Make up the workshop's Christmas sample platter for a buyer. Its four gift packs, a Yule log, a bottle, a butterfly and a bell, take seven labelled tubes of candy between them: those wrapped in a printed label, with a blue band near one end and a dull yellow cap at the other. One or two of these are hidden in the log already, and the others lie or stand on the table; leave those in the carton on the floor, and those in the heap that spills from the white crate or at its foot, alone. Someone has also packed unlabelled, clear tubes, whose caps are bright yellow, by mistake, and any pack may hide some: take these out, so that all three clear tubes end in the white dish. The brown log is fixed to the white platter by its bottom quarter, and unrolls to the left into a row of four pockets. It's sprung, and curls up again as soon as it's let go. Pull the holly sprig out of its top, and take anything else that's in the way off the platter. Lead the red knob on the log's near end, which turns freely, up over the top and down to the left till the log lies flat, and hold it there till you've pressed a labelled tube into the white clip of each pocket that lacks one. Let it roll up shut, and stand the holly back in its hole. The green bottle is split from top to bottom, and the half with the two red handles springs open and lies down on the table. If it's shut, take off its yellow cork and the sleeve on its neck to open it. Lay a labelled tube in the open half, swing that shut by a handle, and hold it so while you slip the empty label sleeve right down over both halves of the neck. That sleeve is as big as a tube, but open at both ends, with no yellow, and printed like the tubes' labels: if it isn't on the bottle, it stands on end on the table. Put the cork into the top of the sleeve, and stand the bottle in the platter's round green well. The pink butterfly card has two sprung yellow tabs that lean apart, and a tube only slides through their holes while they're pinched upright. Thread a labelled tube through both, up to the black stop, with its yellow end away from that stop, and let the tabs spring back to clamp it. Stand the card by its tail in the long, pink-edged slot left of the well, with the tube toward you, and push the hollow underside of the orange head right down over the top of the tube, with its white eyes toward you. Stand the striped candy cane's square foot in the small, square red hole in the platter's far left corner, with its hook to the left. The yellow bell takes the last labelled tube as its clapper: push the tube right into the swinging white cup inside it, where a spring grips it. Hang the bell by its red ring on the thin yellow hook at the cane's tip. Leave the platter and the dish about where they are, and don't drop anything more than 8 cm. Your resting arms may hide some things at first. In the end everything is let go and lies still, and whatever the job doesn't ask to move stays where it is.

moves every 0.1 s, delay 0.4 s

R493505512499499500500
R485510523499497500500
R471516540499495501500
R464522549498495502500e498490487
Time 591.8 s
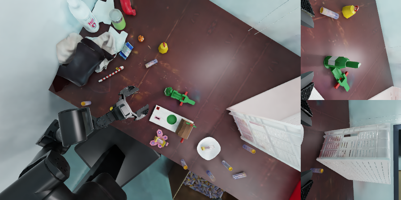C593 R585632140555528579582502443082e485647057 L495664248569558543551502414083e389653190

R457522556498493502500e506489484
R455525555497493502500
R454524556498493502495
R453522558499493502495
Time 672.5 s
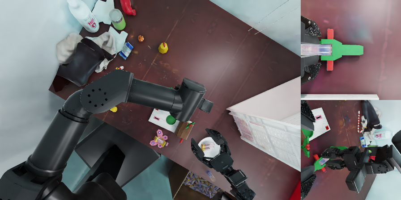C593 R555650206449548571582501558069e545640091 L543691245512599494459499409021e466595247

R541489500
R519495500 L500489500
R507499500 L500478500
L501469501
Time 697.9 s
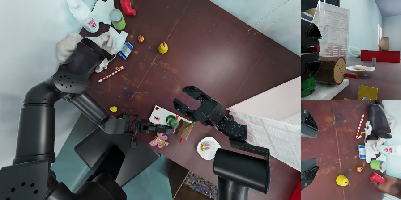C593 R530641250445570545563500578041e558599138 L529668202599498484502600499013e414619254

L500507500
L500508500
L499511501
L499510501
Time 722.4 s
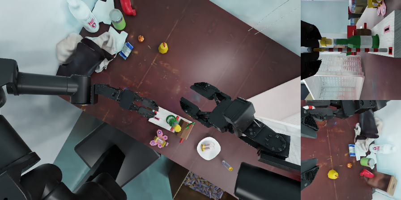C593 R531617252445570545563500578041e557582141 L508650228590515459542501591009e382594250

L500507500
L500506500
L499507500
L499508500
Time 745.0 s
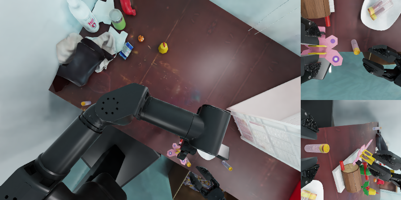C593 R560677146436541565571500571036e555603058 L538659178494578438459442430018e478598237

R494502504
R499501500500501500475
R500501500500501500475
R499501499500500500480
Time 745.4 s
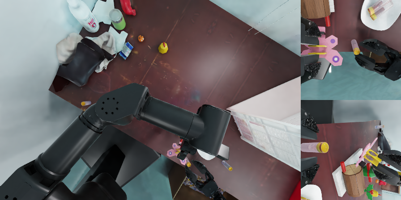C593 R555683151436541565571500571036e555605060 L538659178494578438459442430018e478598237

R499500500500500500491
R499500500500500500491
R500500500500500500491
hold
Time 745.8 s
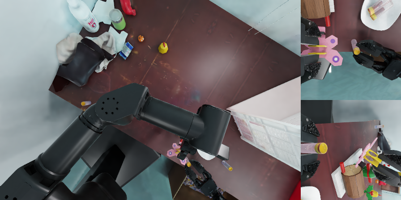C593 R554683151436540565571500570021e555605060 L538659178494578438459442430018e478598237

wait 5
R501490500499499499490
R501479500
R508473505497492489490
R513474509494485480490
R524474517494481474490
R529480518492479471490
R531484519492478469490
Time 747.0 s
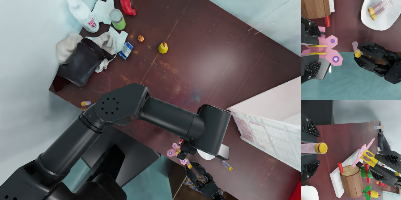C593 R554680151436542564571501571021e555603059 L538659178494578438459442430018e478598237

R531485519492477469490
R531487519491478470490
R531488519491478471490e513503530
R528493517491479471490e511505529
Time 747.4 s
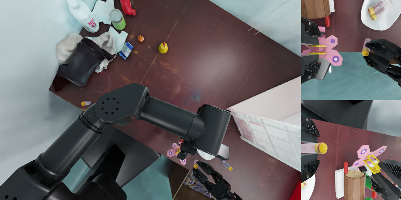C593 R564674154444574537544489589021e559597063 L538659178494578438459442430018e478598237

R525499517492480472490
R515508512494484480490
R507515507495489487490
R502519502497495494490
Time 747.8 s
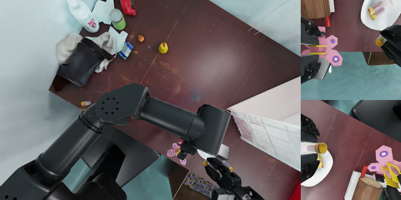C593 R576671159471595513512490599021e564596073 L538659178494578438459442430018e478598237

R497518502
R499515499
R499513499
R500507500
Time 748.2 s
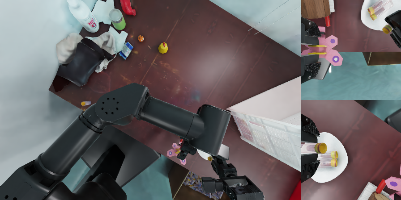C593 R584674163501600500488500599021e566597081 L538659178494578438459442430018e478598237

R499503501
R500500501
hold
hold
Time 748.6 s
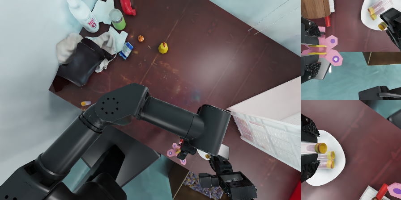C593 R583681164501600500487500599021e566599082 L538659178494578438459442430018e478598237

hold
R500500501500500500514
R500500501500500500513
R500500500500500500510
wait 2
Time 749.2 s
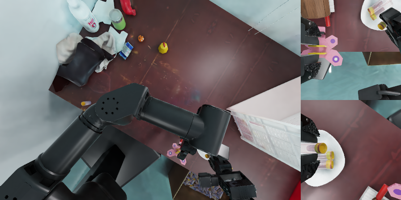C593 R583681164501600500487500599021e566600082 L538659178494578438459442430018e478598237

hold
hold
hold
hold
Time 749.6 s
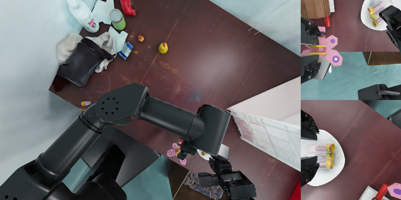C593 R583681164501600500487500599032e566599082 L538659178494578438459442430018e478598237

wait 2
R500488500
R500477500
R501469502
R500469502
R506470497501501493500
R512470493501502487500
R522486480502504476500
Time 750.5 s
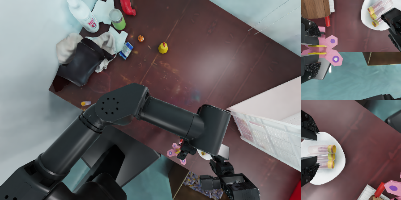C593 R583677163501600499487501599032e566598082 L538659178494578438459442430018e478598237

R532501470502505467500
R529515464501505468508
R526520468501505471508
R519522477501504481507
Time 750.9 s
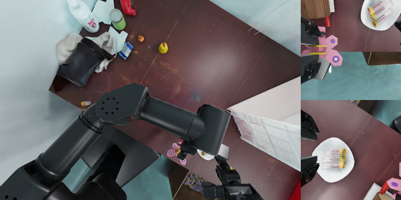C593 R589665161516599500491501600032e565595076 L538659178494578438459442430018e478598237

R512524486500502489500
R507513494500501495500
R500508496
hold
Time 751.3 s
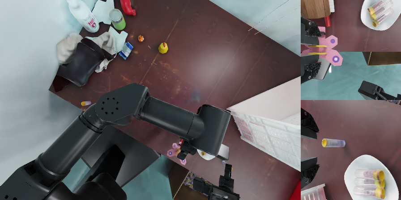C593 R604668148559581500499500600038e560596065 L538659178494578438459442430018e478598237

hold
hold
hold
R507509500
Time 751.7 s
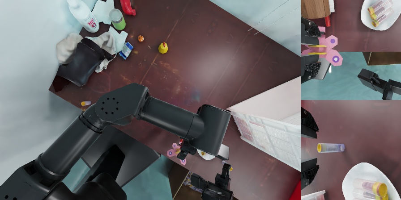C593 R606673146564577500500500600040e560598064 L538659178494578438459442430018e478598237

R513518500499501500500
R515522498
R515520498
R510511498
R503504499
R499501501500499500471
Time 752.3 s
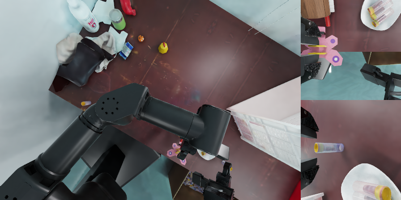C593 R610677146564577499501500600040e560599065 L538659178494578438459442430018e478598237

R499501501500499500471
R499501500500500500477
R499500500500500500490
R499500500500500500490
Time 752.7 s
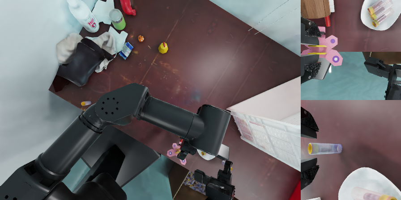C593 R613681145564576498502501600040e560601067 L538659178494578438459442430018e478598237

R499500500500500500490
hold
hold
hold
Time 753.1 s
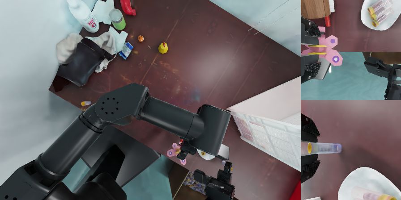C593 R613681146565576499501500600022e560601067 L538659178494578438459442430018e477598238

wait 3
L498492501502501494500
L496484503504502488500
L488463506503501480500
L482449511504500474500e447493543
R499489500 L473444518502491472500e421490552
R498477501501501501490 L465447524501484472500
R485465510505505508490 L459472526499473483500
R470460518509509515490 L459493525498465493500
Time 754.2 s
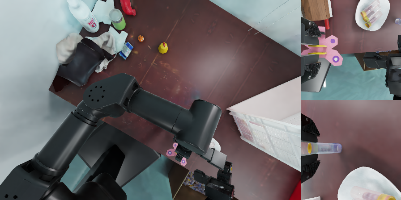C593 R613681146564576499501500600022e560601067 L536650181511582443447457427018e466599245

R452467528513512520490 L461517520498464505500
R441478531514514522490 L465528517500465511500
R433489532514514523490 L469539513501466516500
R432494531514514523490 L471544511503467518500
